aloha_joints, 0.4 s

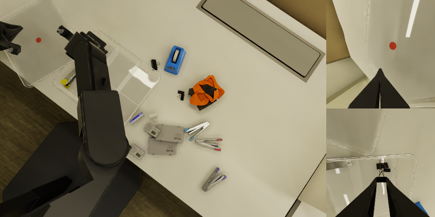R joints -63 -8 82 -40 -42 35 56, 520 128 63, 17 18 -97, 98 -2 17, 21. L joints 7 -53 -21 92 -26 -35 -17, 431 412 53, 70 1 -71, -71 0 -70, 0. Camera 432 -232 832, 10 7 -99, 60 -80 0
[0.115, -0.925, -0.369, 1.603, -0.448, -0.604, -0.299, 0.00, -1.107, -0.142, 1.439, -0.696, -0.740, 0.603, 0.976, 0.21]

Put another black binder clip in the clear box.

[0.115, -0.925, -0.369, 1.603, -0.448, -0.604, -0.299, 0.00, -1.099, -0.174, 1.467, -0.616, -0.708, 0.625, 0.925, 0.11]
